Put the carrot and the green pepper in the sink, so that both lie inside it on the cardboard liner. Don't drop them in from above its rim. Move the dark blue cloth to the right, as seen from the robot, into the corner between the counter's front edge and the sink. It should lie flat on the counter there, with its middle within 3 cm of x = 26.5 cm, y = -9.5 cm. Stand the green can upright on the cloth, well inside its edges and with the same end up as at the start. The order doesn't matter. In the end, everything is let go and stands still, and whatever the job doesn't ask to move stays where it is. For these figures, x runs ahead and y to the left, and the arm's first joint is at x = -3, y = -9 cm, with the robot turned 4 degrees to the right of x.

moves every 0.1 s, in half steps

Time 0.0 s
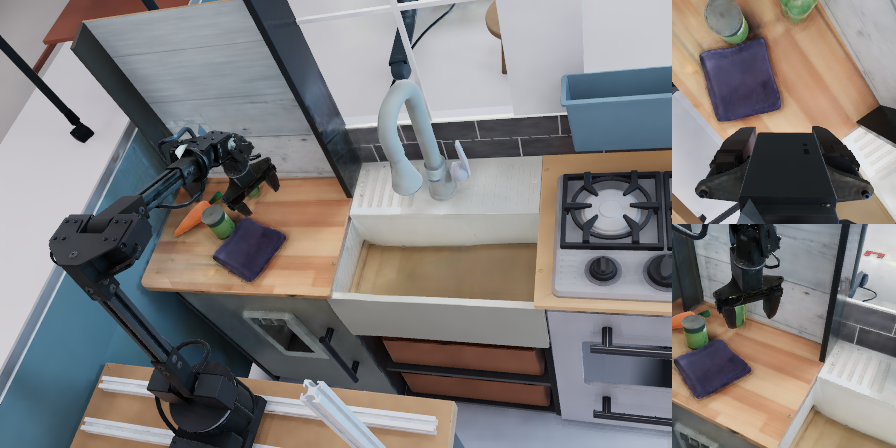C550 R405679410490598516424503435050

R494516492496520501500
R490538483492540500500
R484548482490558500485
R479554478485568500485
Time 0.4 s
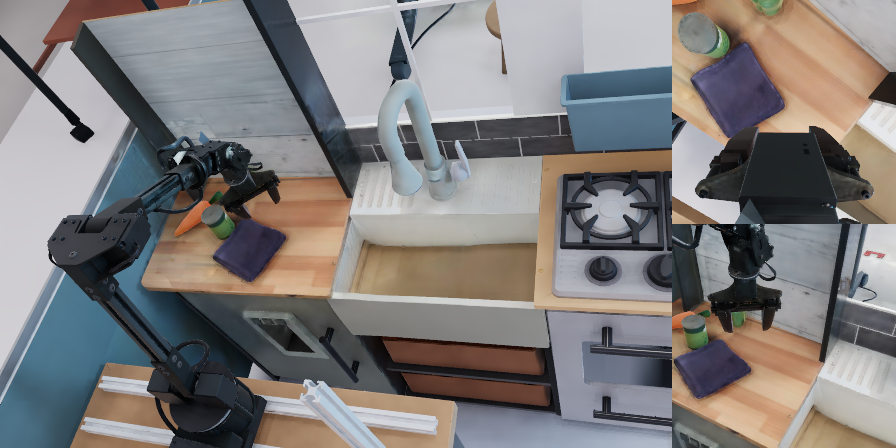C550 R403683409494599516406500467041

R480550481487570501491
R482552481485570500500
R482552481485570502500
R480554481485570502500
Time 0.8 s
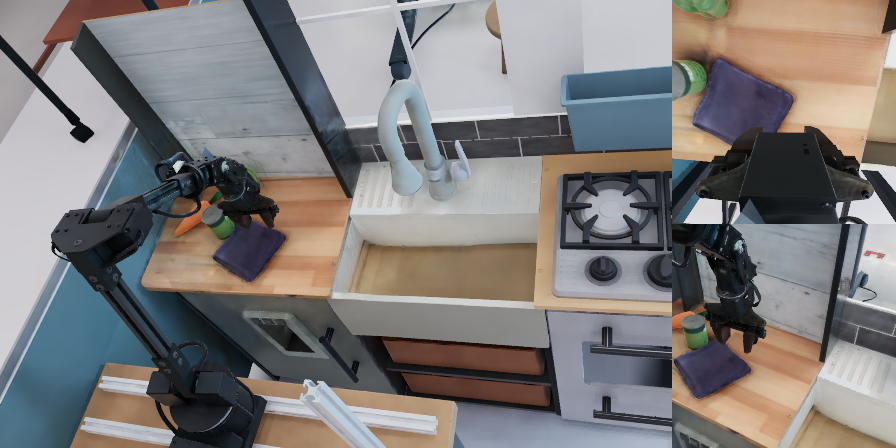C550 R400692407498600509402496521036

R481558479485570500500
R479560478485568500500
R483552479487544501500
R487544484492520500500
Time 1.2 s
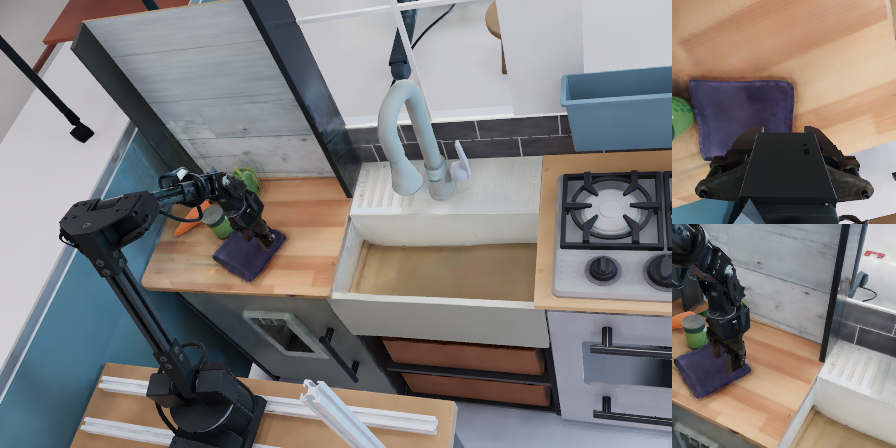C550 R397700404498600503419497558036

R495528488496508499500
R500516490
R502508492
R501508494
R502510492
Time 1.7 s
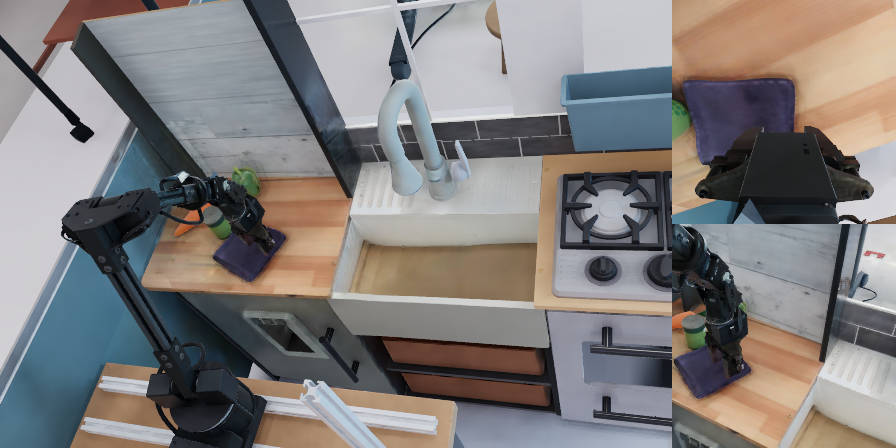C550 R396702404498600502420498559036

R504508493
R501506494
R500504498
hold
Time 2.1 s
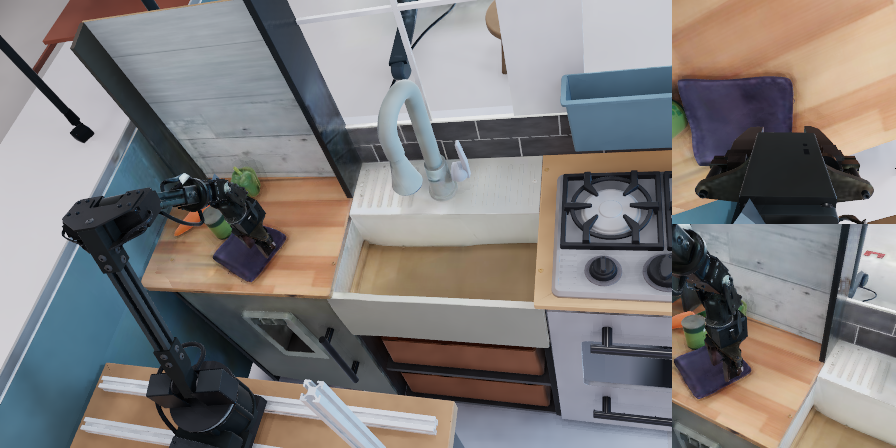C550 R396703403499600501420498560036

hold
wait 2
R498516500
R496530501
R497532497
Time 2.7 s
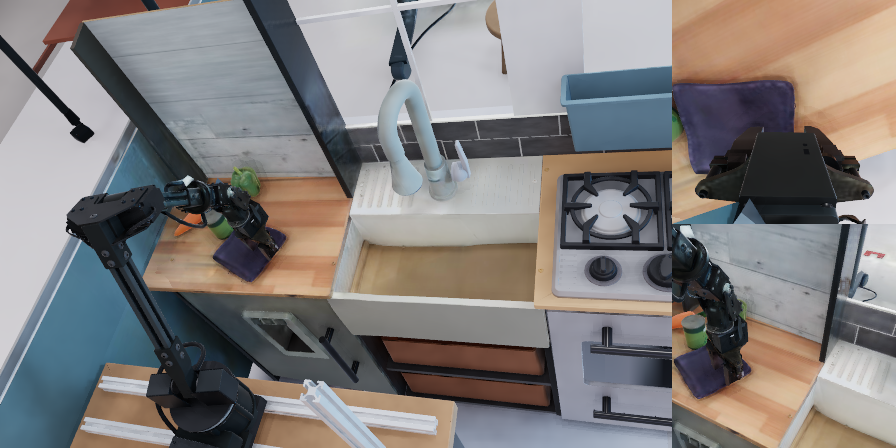C550 R396706403499600502420498560036

R497526497
R498514500500498502464
R498506500498498501464
R499502498498500501477
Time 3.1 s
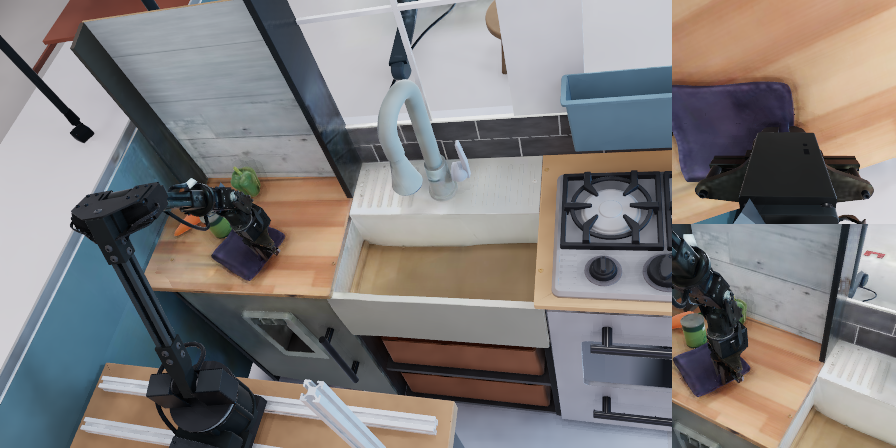C550 R396709403499600502420498560009

R499502498498500501492
R498502500498500501492
R499502498498500500492
R499484504502500500492
R498464510504500501492
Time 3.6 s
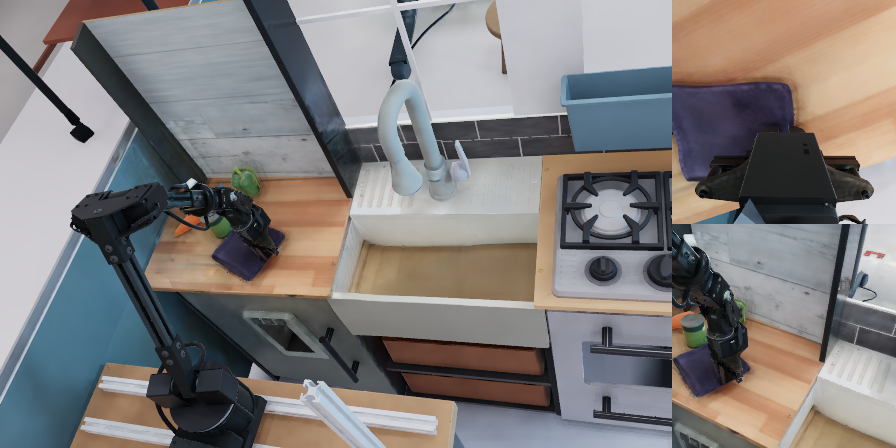C550 R396708403499600501420498560009

R500468508
R500482506
R499490504
R499492504
R499490504
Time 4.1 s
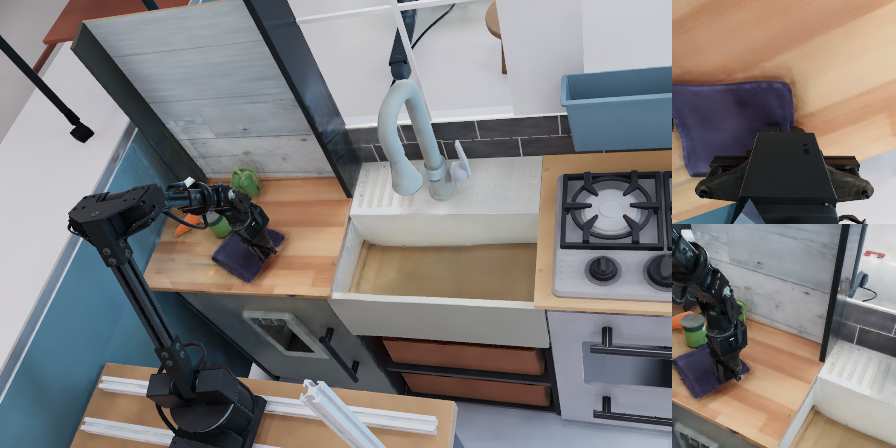C550 R396707403499600501420499560009

R499492504
R499494504
hold
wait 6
R526502496500492500492
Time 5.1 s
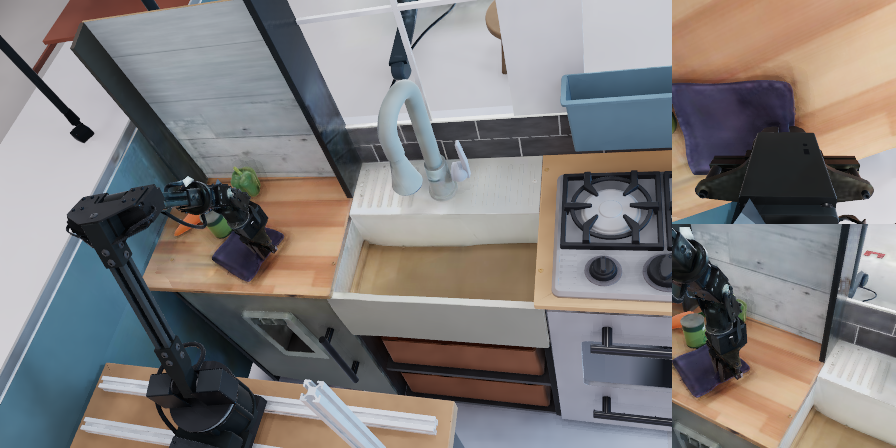C550 R396706403499600501418498557009

R549504492500484500492
R580506487500470500492
R601508484498458501492
R608508482500464502492
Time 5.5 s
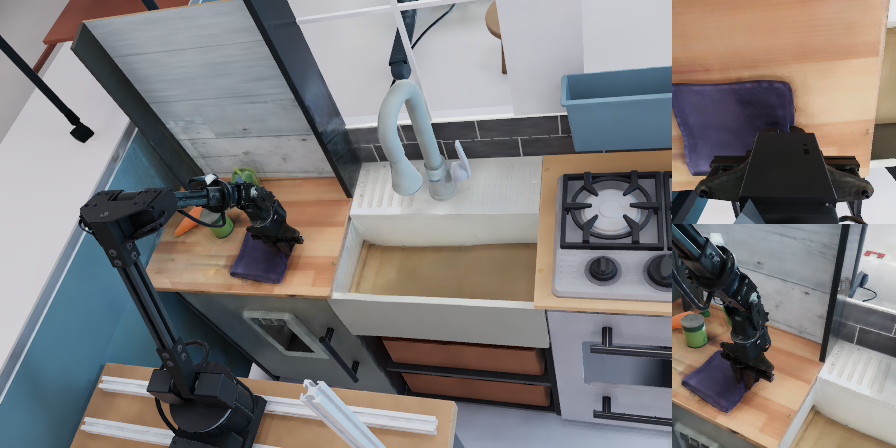C550 R406706401499600500405499531009

R604510481500470502492
R580512487500486500492
R558514492
R531510493500506502518
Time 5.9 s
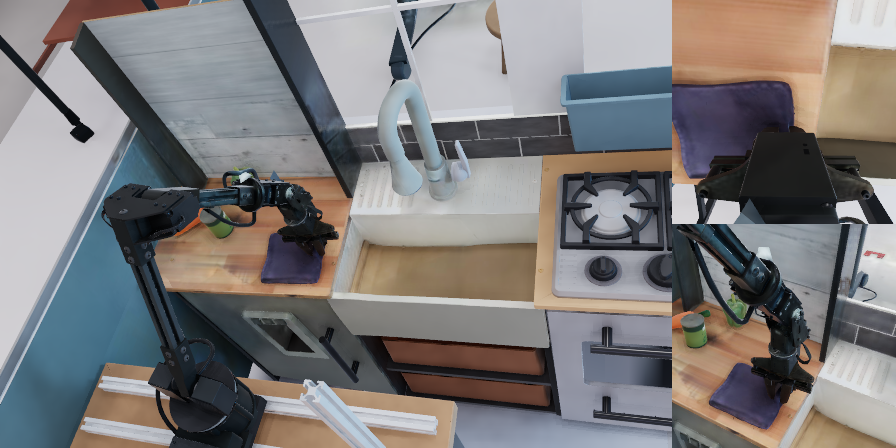C550 R421707399499600500401499515010

R513508497500504502518
R506504500500504500514
R504504501
R504504501
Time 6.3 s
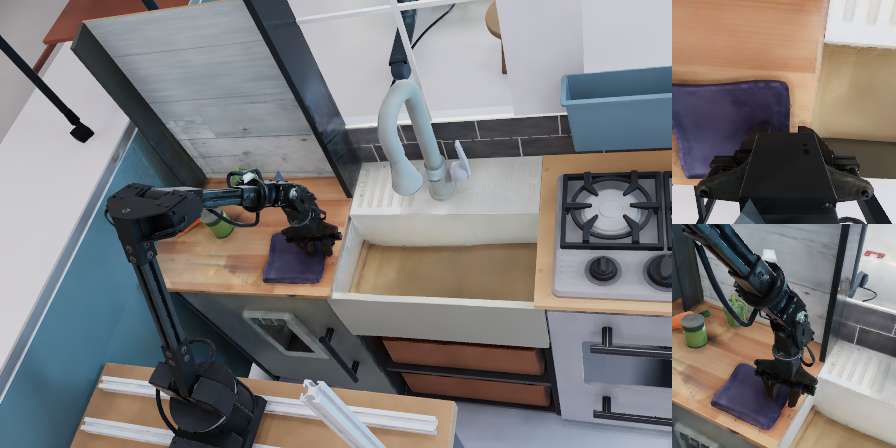C550 R422708399499600500401499516025

R504504501
R504502501
hold
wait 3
R493480504
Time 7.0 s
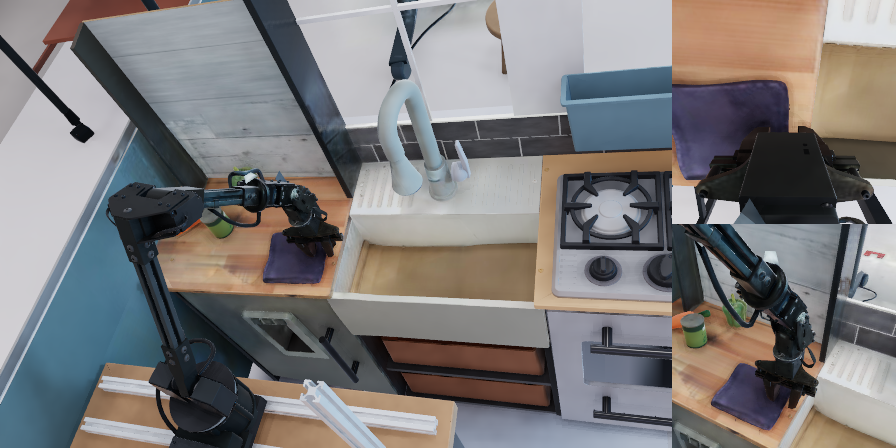C550 R422708399499600500401499516025

R486460507500498498500
R466442514502502499500
R447430522505508497500
R413438536505520495500
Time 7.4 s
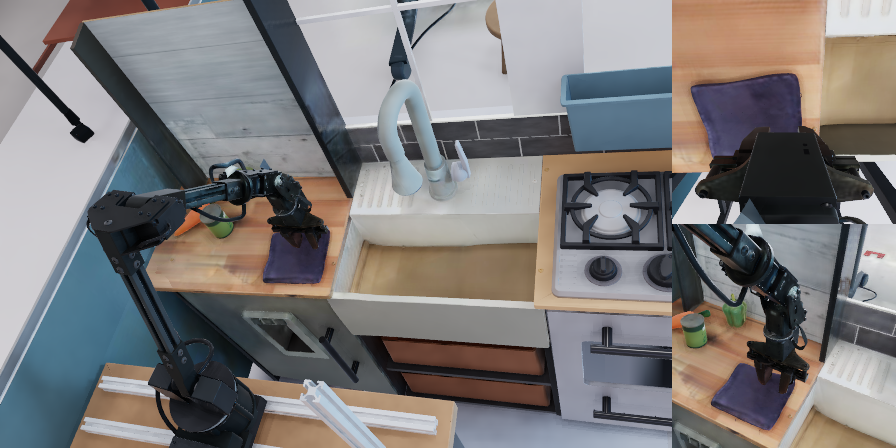C550 R418701399498600499403499525025

R386450546508530494500
R369466548508534494522
R363474544506536493522
R363476544506538491513
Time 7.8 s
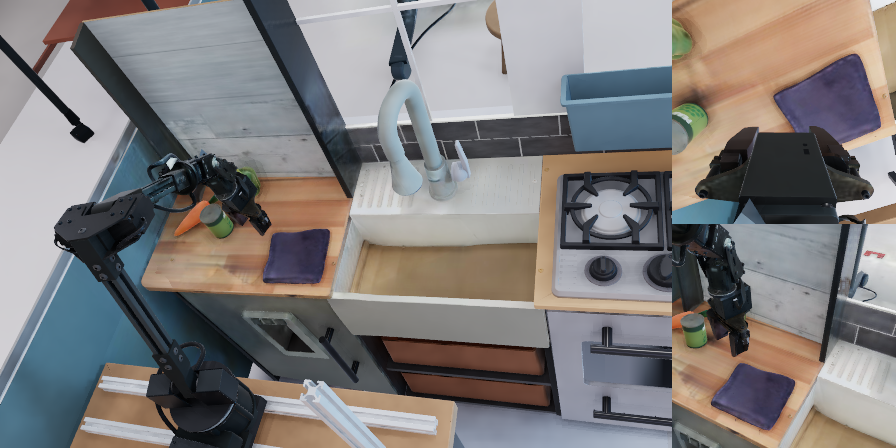C550 R394692409503600504421499562045

R363476544508538492500
R361482544508534492500
R362490542506532493500
R374514549503518495500
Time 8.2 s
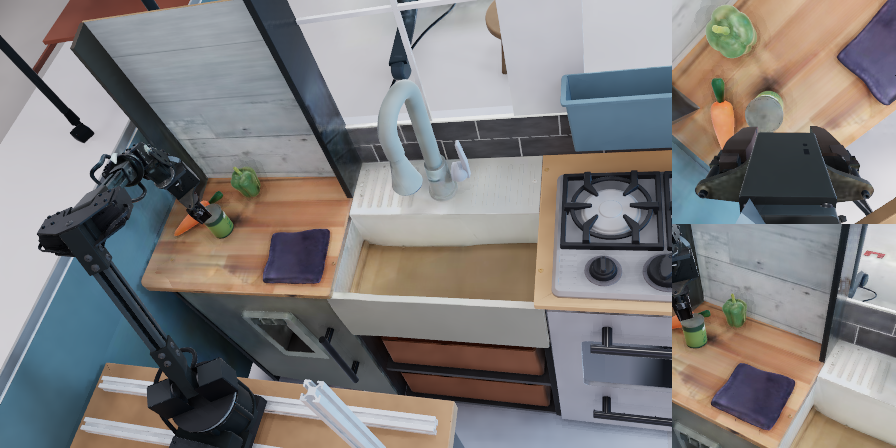C550 R370687420508599509444497583046

R385538556501506494500
R419560550
R446568542497496495500
R472556528495496497500
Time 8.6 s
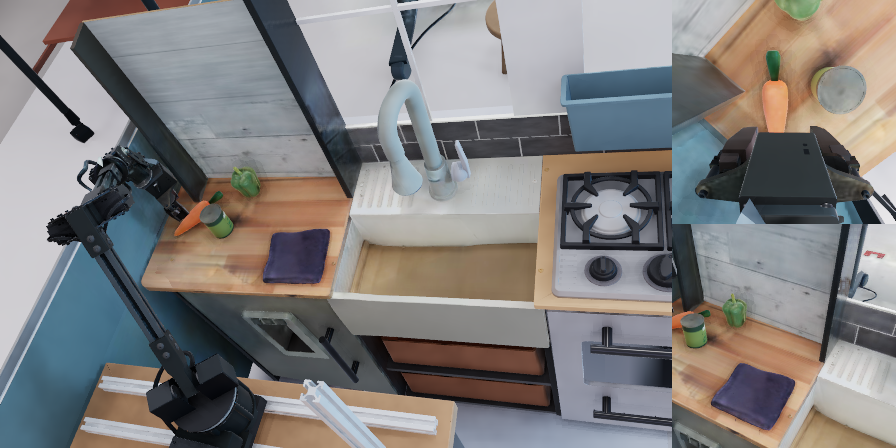C550 R355697430509599509445498584046

R485540519
R494522507
R498508500
hold
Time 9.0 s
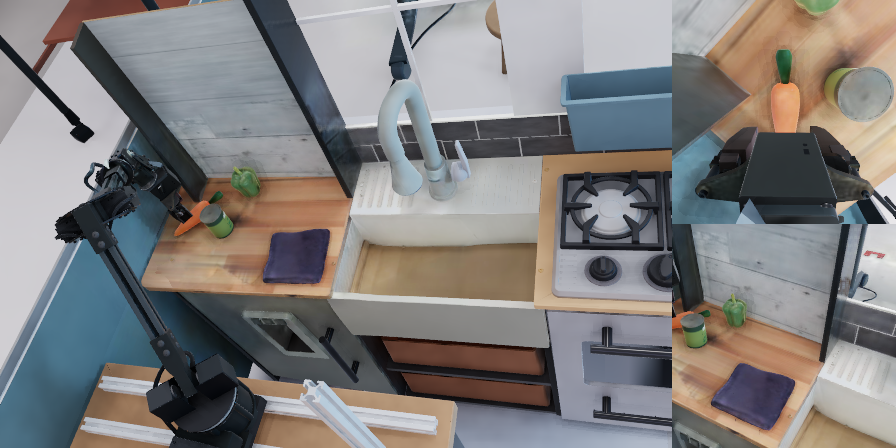C550 R354700432510599508445499584046

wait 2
R506518500
R514536501500500498500
R515544500
R508540500
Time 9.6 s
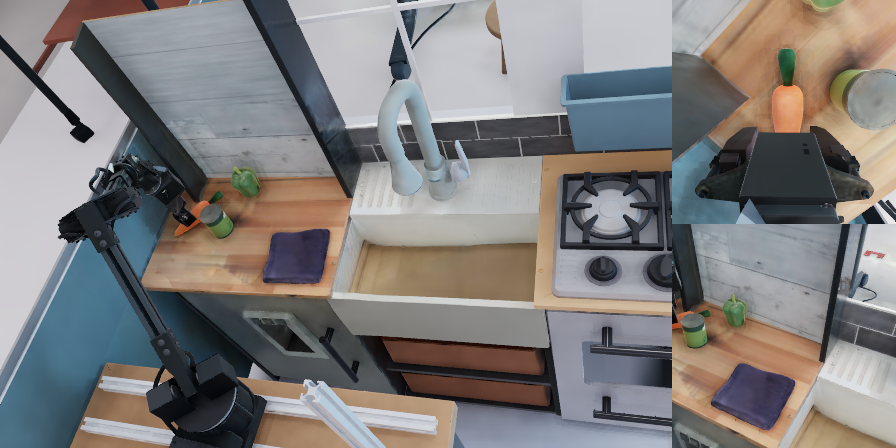C550 R354705432510599508444499583046

R504530499
R504522499
R502512499500502498460
R502508499500502498460
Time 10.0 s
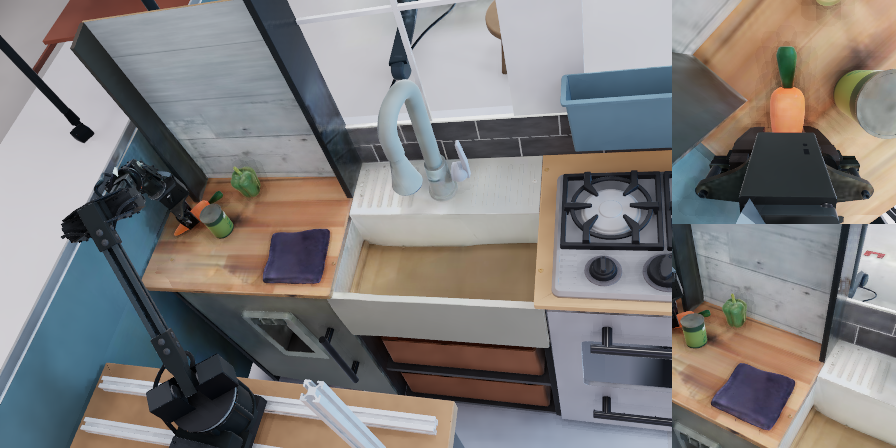C550 R354708432510599508445499583029

R502504500502500500466
R502504500502500500477
R500504498500500498477
R502502499500498498477
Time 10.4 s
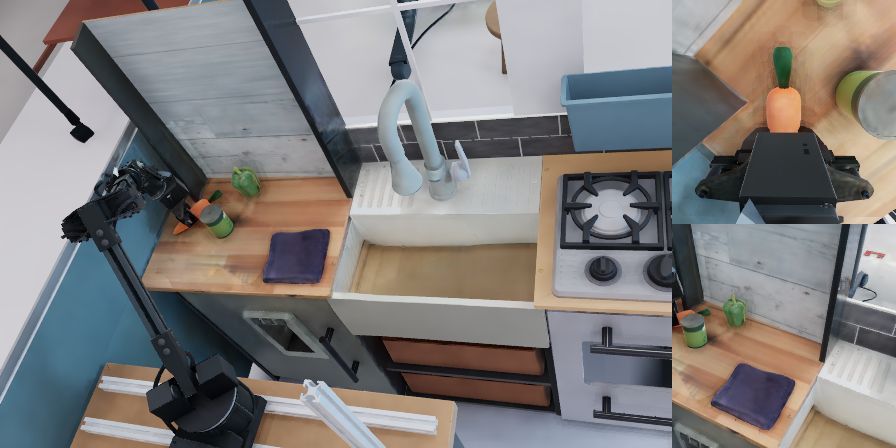C550 R354708433510599509445498583023

R498478500
R492454500501498502490
R492450500
R493450502
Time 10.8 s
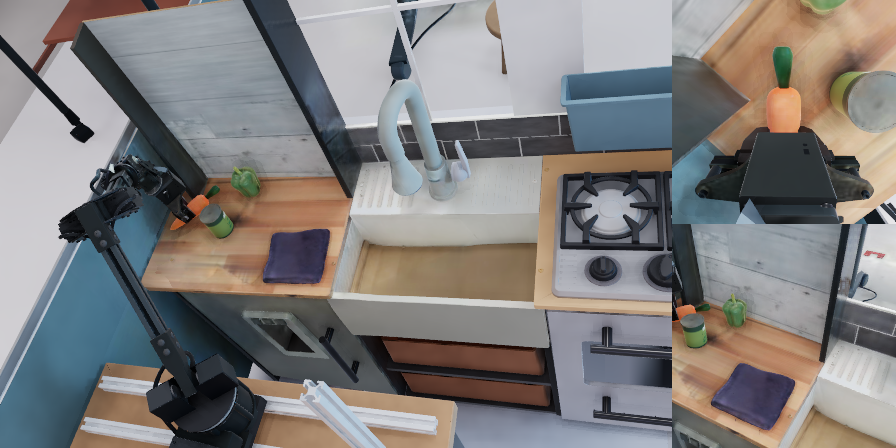C550 R355704433511599509445499584023

R496468501
R496484501
R498492500
R498494500
R500492500
R500492500
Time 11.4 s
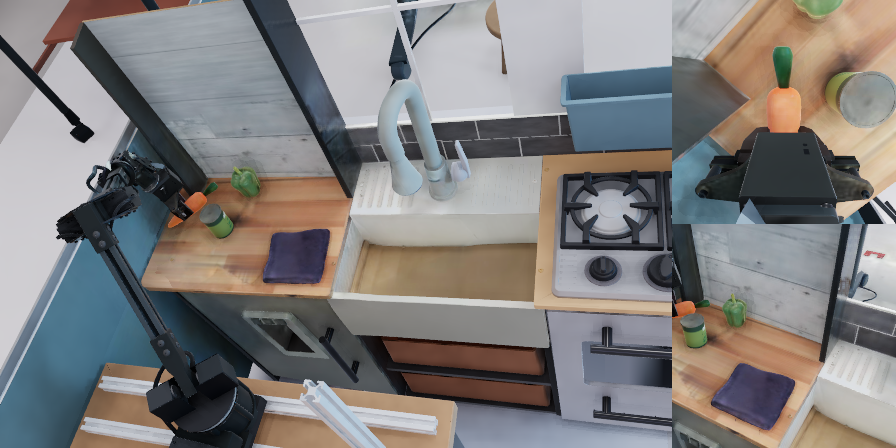C550 R355702432511599509445499584023

R500494500
R500496502
hold
hold
R512486495
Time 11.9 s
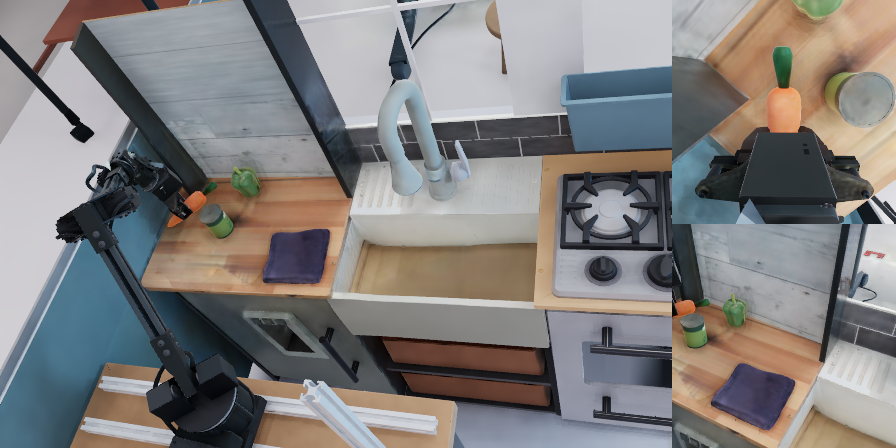C550 R355701432511599509444499583023

R525470490
R546440483
R559424471
R590428469
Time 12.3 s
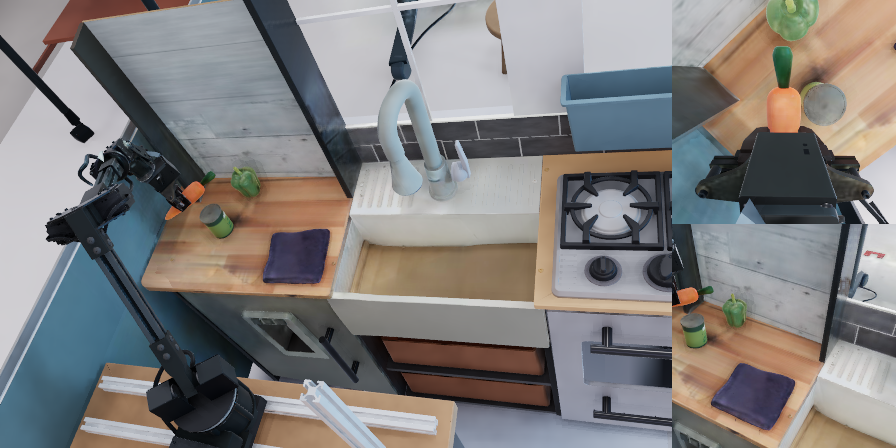C550 R362690428512599510441499581023

R609440469504506501490
R624476467501508502490
R632504467501506502490
R635522464501508502490
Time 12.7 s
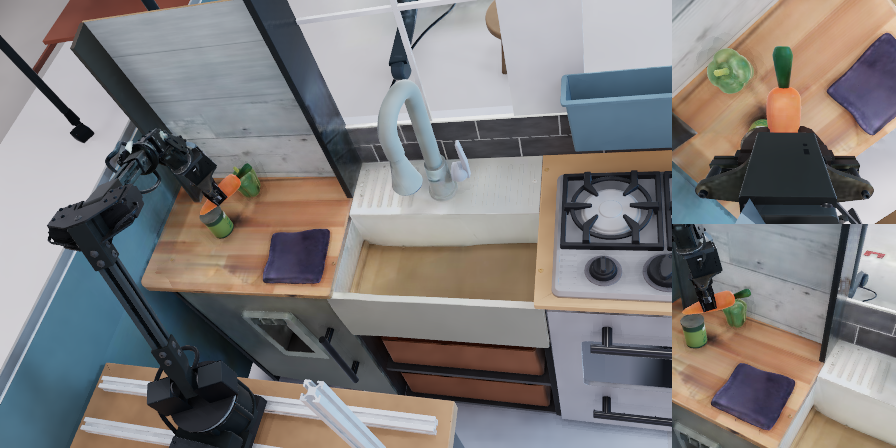C550 R385686421512599509440500580023

R633526461501510502490
R629528456501510502490
R630528452502510500490
R627530445500510500490
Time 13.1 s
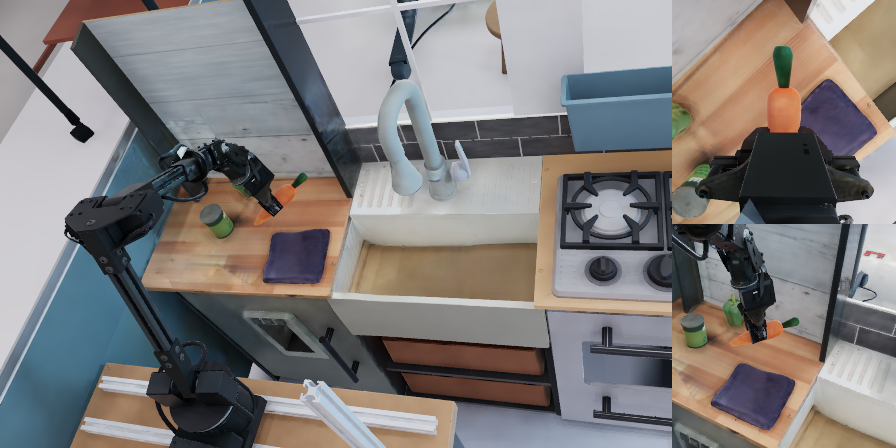C550 R409692413513599509440500580023

R626528441501508502490
R621536435501510502490
R622542432500512502490
R609566436499510504490
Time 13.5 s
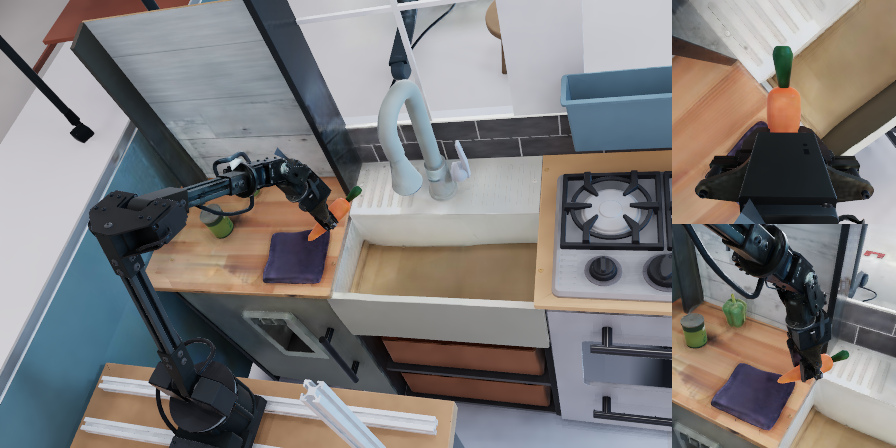C550 R432697403513599511440499580023

R597584444500512502490
R570612451495510503490
R550624465498506501490
R531618477
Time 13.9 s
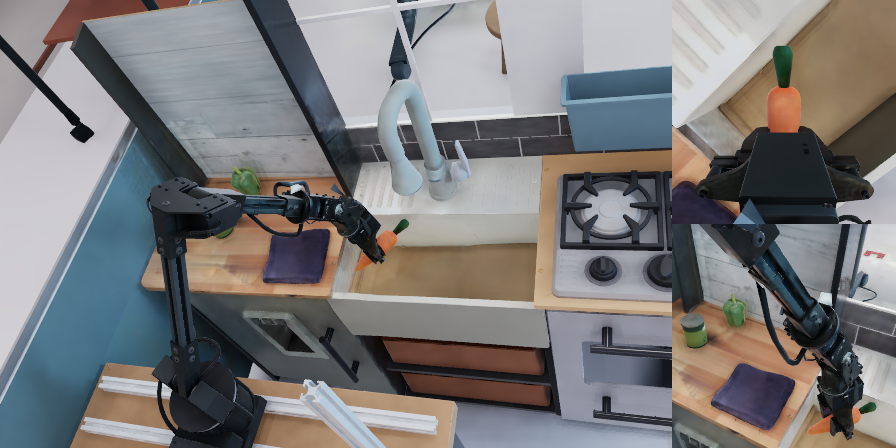C550 R443717396512599510444499583023

R516604479495504503490
R513576491
R512556495
R509540498
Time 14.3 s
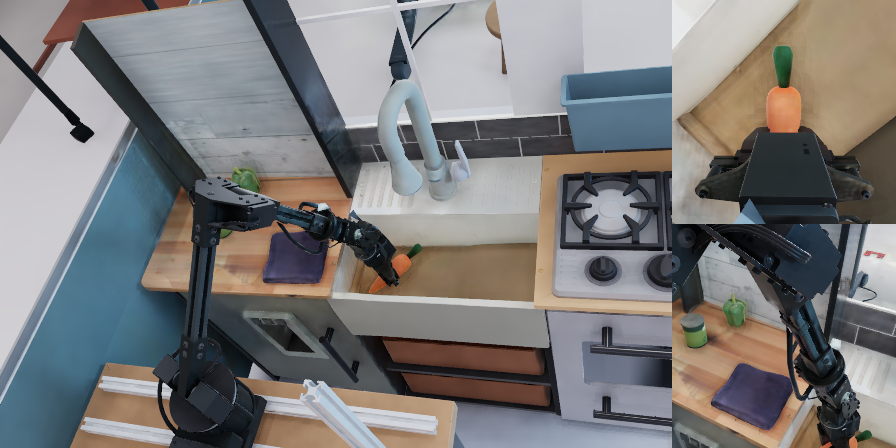C550 R445731394511599508443500582023

R505534497
R504520501502502500519
R504510501502502500519
R504506501502502500516
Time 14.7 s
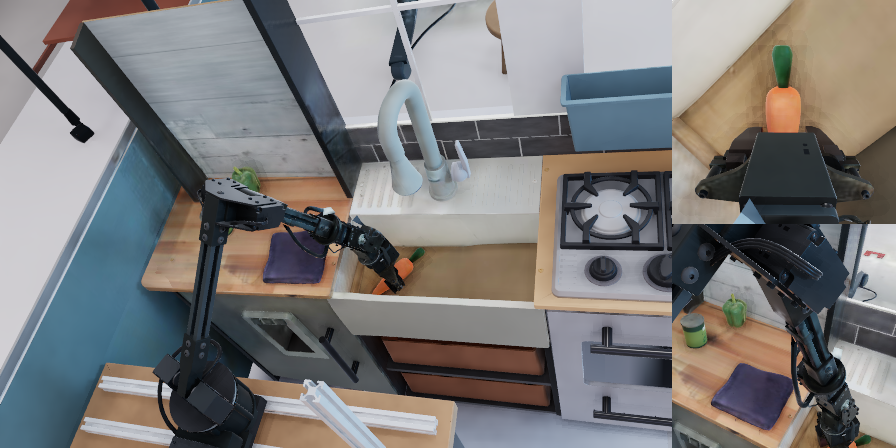C550 R445733394511599507443500582038

R504504501
R503504503
R503504503
R502504500
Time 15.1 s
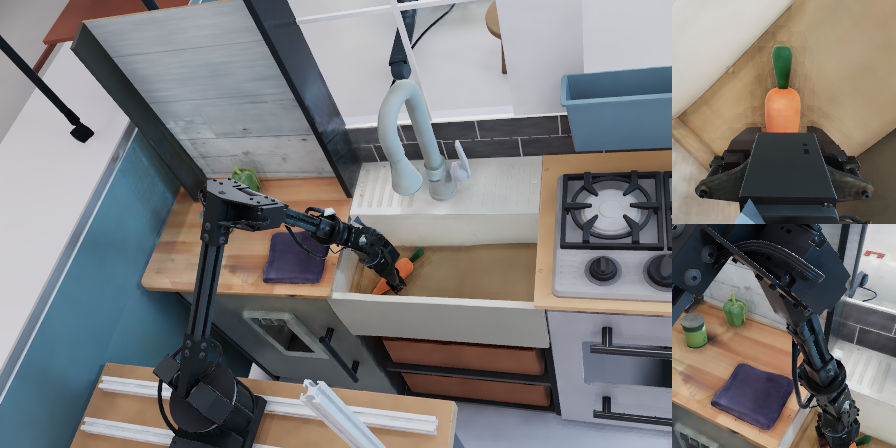C550 R446734394511599508443500582040

hold
hold
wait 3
R496474501
R489450501498498501500
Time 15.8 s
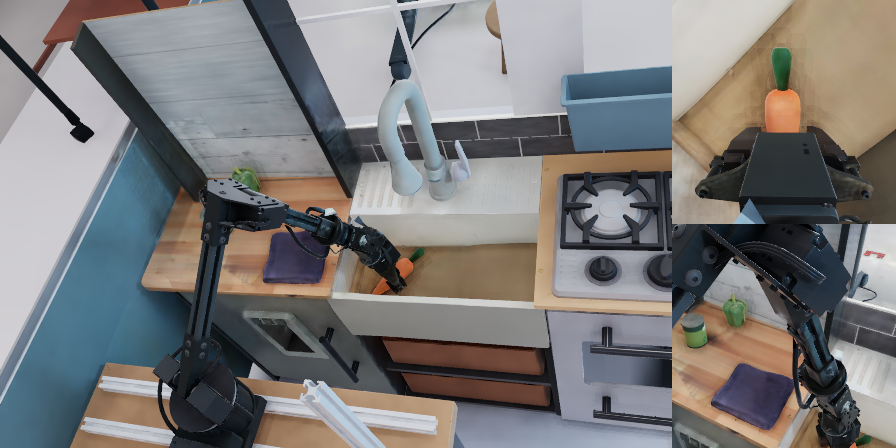C550 R446733394511599509444499583040

R483416510
R479388519
R472372530502486499500
R463368534502474499500
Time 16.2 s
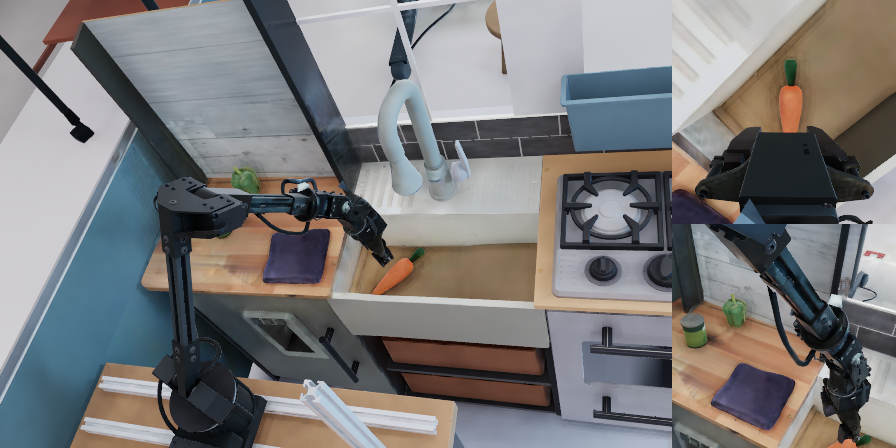C550 R444712397511599508441499581040

R435386539498454500509
R411408544496440499509
R385440549496428501505
R366462549493420502500
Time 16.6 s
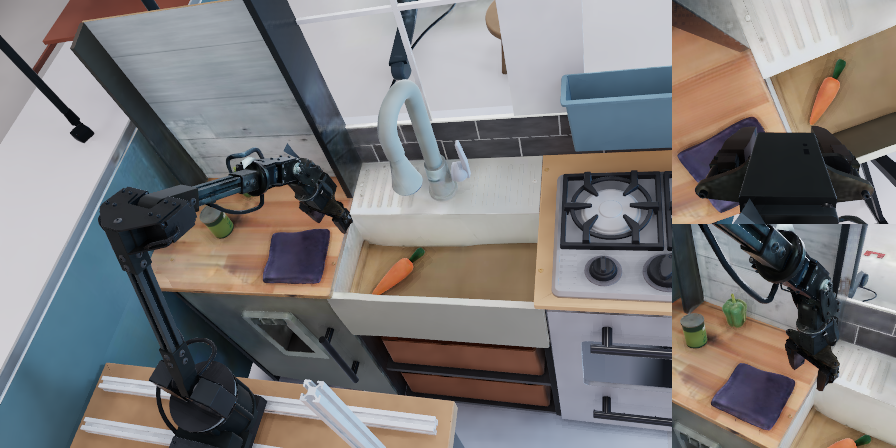C550 R428697405507599508414502551048

R359482545491414502500
R357490543489412501500
R355490542489412501500
R355488544493414502500
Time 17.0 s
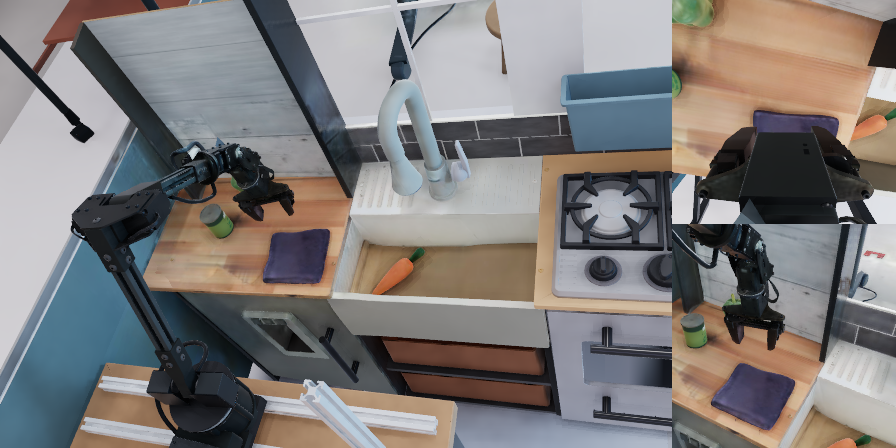C550 R403693414502600506400502495048

R358490541491420502500
R359494537489424501500
R375500531491440502500
R391506524493454502500
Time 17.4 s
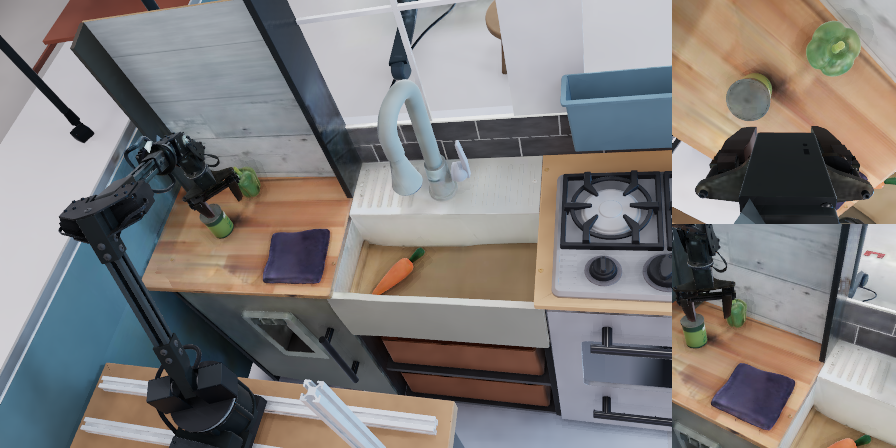C550 R379691423499600502412500452048

R424512514496470501500
R451516506496484499500
R473512500496492499500
R489506495
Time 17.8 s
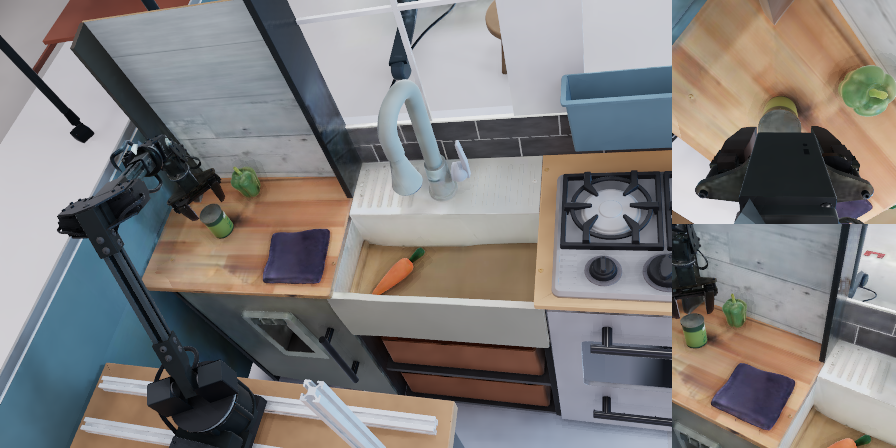C550 R371694425498600501417499444048

R496500493
R495500495
R495500495
R495500495
R497500495
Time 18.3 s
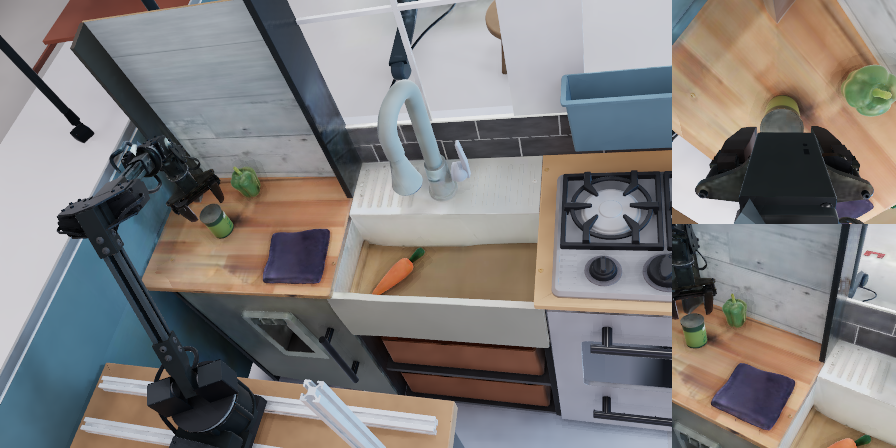C550 R371694425499600500417499444048

hold
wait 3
R503522497499500498500
R505542495499498496500
R505550495
